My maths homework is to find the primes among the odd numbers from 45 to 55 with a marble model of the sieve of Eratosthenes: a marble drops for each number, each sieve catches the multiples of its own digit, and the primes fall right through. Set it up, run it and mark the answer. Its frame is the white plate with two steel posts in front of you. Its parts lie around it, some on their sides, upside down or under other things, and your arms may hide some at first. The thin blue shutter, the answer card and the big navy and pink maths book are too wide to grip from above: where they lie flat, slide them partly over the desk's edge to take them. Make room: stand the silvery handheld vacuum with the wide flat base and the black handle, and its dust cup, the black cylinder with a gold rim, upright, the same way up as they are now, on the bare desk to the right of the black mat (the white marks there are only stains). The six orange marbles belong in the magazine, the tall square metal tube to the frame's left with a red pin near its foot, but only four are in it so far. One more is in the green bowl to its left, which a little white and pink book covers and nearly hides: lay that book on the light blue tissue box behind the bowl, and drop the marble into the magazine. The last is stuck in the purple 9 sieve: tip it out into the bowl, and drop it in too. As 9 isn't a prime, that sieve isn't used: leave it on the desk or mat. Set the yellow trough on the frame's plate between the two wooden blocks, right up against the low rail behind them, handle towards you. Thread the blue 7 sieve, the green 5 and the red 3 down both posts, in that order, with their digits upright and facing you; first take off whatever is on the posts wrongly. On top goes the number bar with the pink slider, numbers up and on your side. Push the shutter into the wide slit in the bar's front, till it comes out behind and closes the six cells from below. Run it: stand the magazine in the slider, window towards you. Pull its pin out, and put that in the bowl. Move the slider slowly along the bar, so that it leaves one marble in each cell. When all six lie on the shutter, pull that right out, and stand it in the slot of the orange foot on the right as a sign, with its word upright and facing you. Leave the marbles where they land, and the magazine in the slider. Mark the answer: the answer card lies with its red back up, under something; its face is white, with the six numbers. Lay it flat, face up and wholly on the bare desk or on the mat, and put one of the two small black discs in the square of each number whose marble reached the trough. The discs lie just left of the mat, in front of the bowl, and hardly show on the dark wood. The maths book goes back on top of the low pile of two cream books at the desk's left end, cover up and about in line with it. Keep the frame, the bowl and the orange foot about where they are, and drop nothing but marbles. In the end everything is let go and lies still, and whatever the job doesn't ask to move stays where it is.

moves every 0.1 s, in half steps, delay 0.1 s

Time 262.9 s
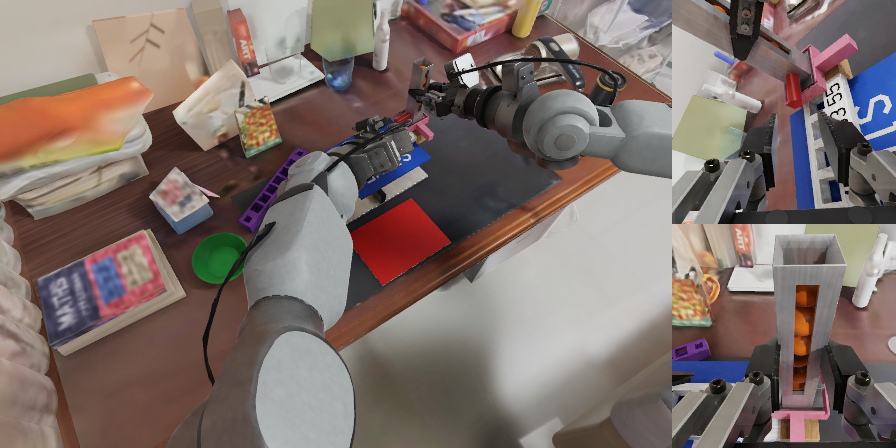C559 R535646414449545573582501557026e664612338 L525654397538545581540571441027e484582256

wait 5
L509510516
L514516529
L518520531
L511514526
L506508517
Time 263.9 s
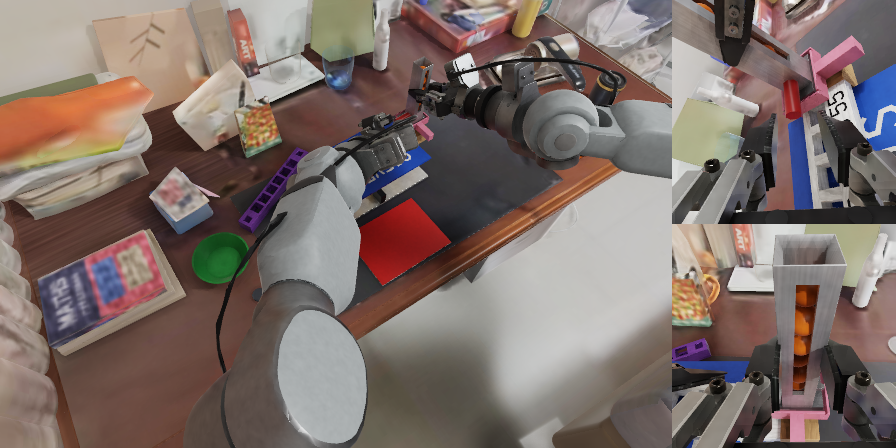C559 R535646414449545573582501557026e664612338 L528657402539546580539571441027e486584260

L503504514
L503504514
L505506515
L506508513
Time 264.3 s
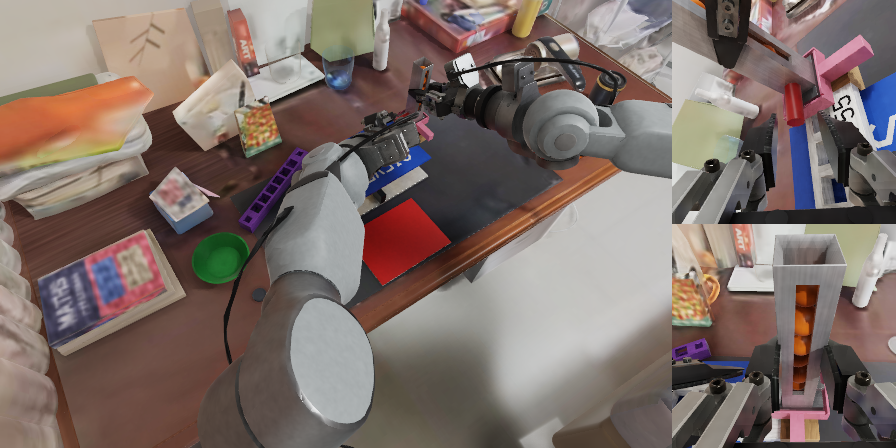C559 R535646414449545573582501557026e664612338 L529658405538545580539571441027e487586263

L504506512
L504506512e497518507
L503504510e494518504
L500502504501500498473
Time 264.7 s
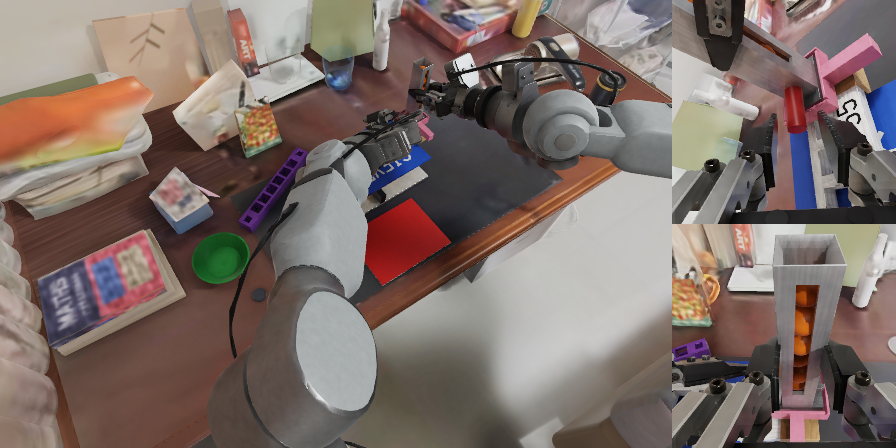C559 R535646414449545573582501557026e664612338 L530660407538546580539571441027e488588265

L497498501503500499473
L496498499502500501482
L498498499500500500489
L498498499500500500489
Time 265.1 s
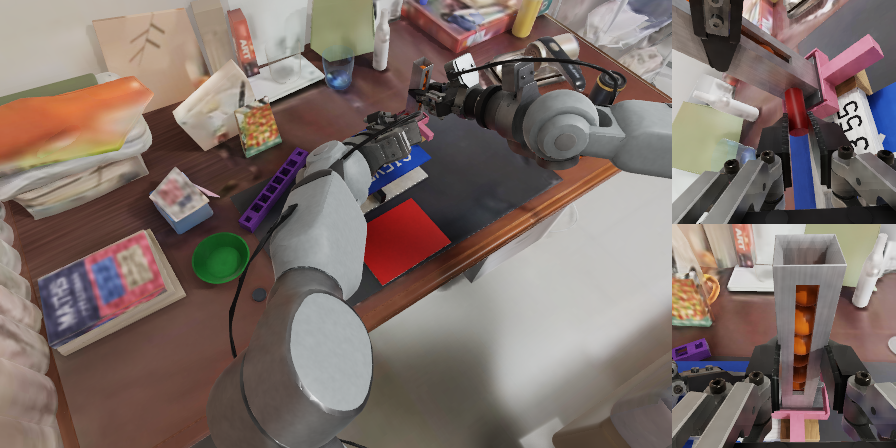C559 R535646414449545573582501557026e664612338 L530660408539545581540571442012e487589265

L498498499500500500489
hold
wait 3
L486498492
L476500484
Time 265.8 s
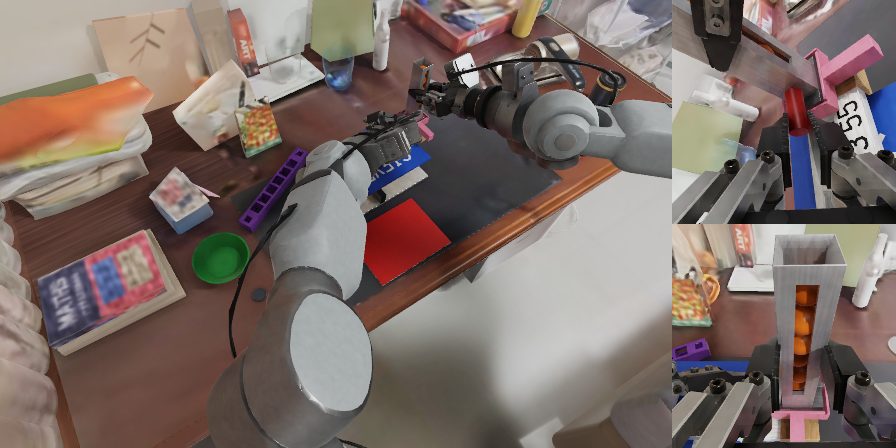C559 R535646414449545573582501557026e664612338 L530660407539545580540571441012e487589265

L469500480
L471502480
L471502480
L471502480
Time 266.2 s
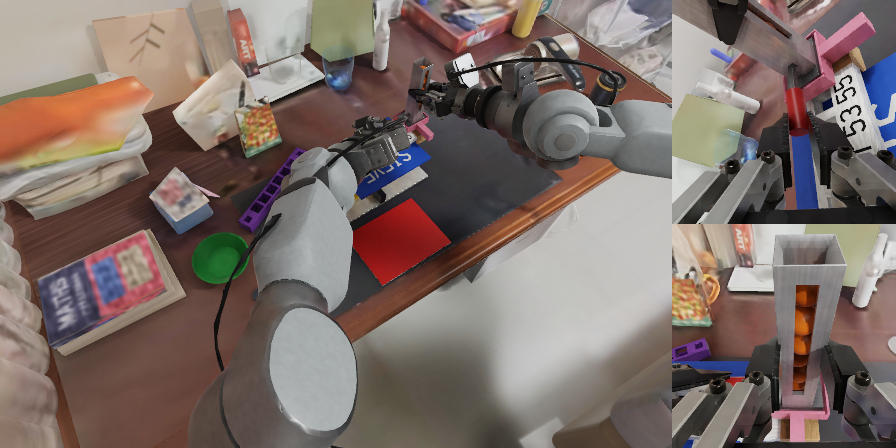C559 R535646414449545573582501557026e664612338 L524660404539545581540571442012e484589261

L464500465494498498490
L460500448491498496490
L456496442488496493490
L456498442486496492490
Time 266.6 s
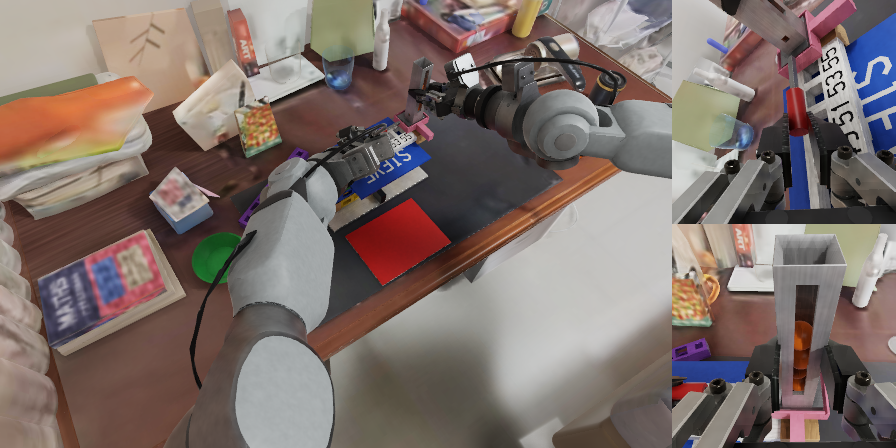C559 R535646414449545573582501557026e664612338 L517660396539548579542567439012e480587254

L456498442488496493490
L468498462491496495490
L468502462491496495490
L460502454490496494490
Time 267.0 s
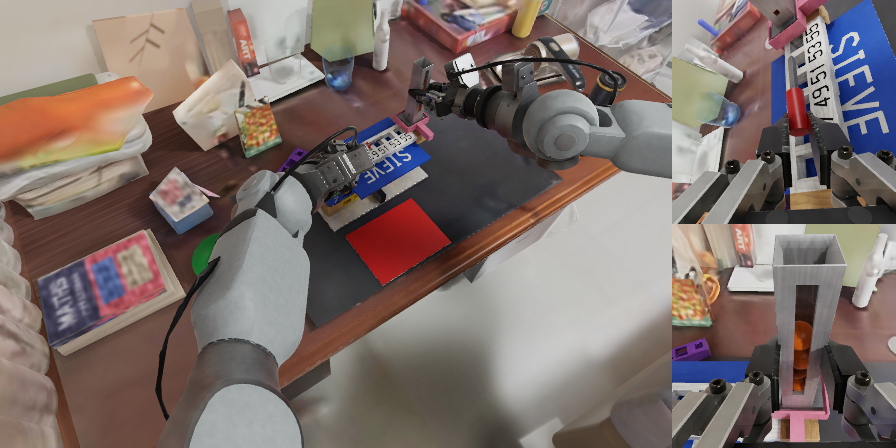C559 R535646414449545573582501557026e664612338 L509659386539552576547560435012e475585245

L444502446487494495490
L463500464493496497490
L463500468493498495490
L456508457490498494490
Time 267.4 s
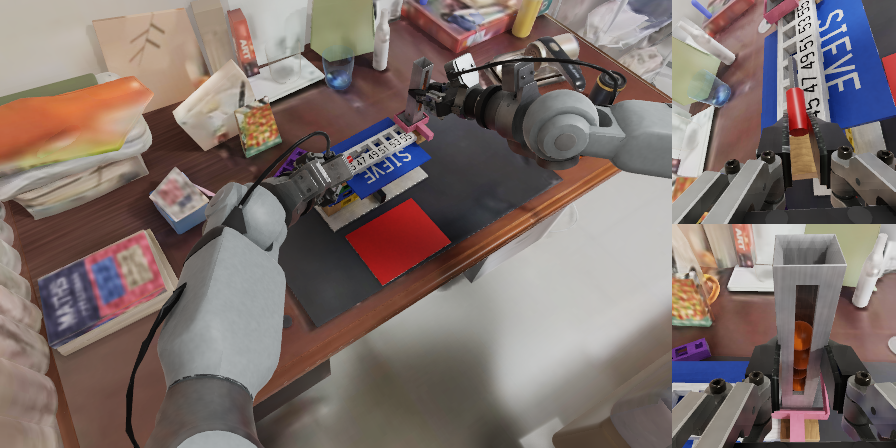C559 R535646414449545573582501557026e664612338 L501659378539556573550554432012e472584238

L436506454489492496490
L456502470493494497490
L460502471493496497490
L450508463491496496490
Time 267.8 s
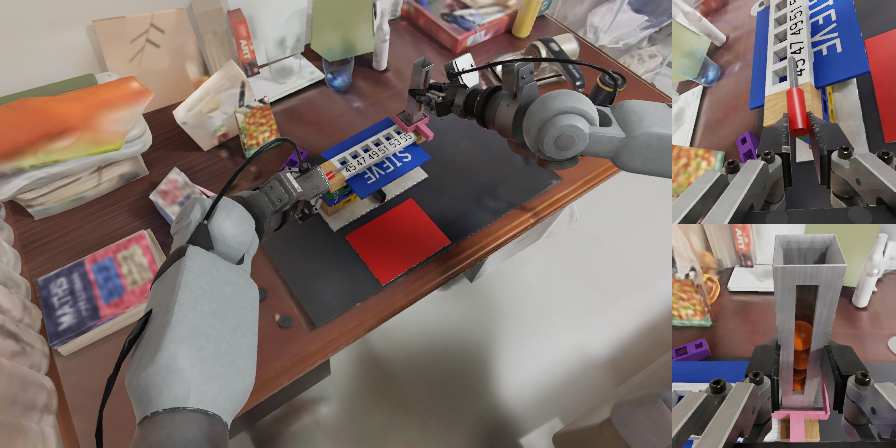C559 R535646414449545573582501557026e664612338 L492660370539560570554547430012e470585232

L432508459491492495490e484514468
L453506473493494495490
L454508476493496497490
L448512469491496496490
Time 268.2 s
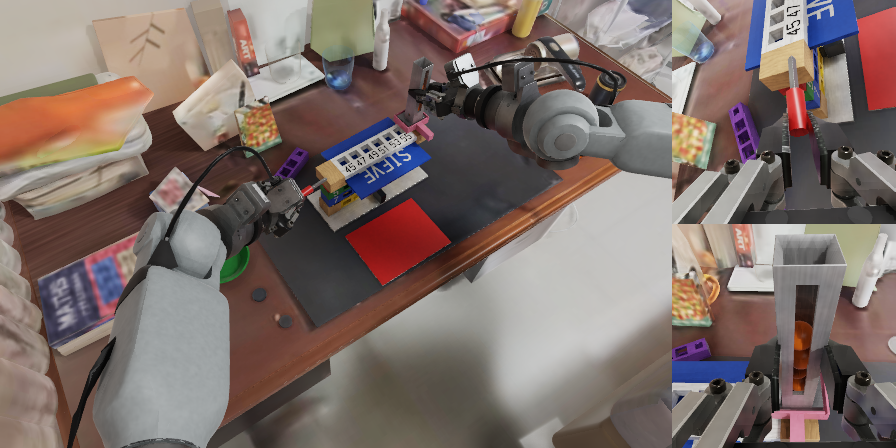C559 R535646414449545573582501557026e664612338 L482662363539563568557541429012e468586227

L431516462489492496490
L452514475493494497490
L453514477493494497490
L445520470489494496490
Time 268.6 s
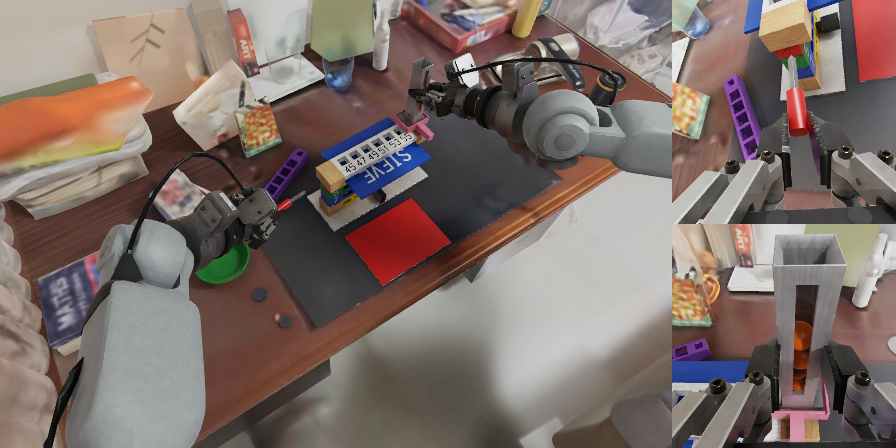C559 R535646414449545573582501557026e664612338 L472664357539566565561535429012e467588225

L429526466489492496490
L450520479493494497490
L452522481493494497490
L447528477489494496490
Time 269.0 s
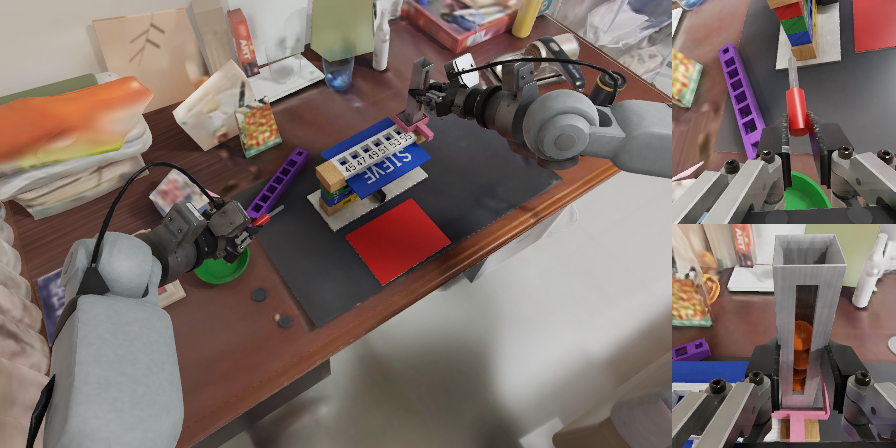C559 R535646414449545573582501557026e664612338 L462668351538569562564528429012e466590225

L433536474489492496490
L453526484492494499490
L454530486492494499490
L449538487489494496490
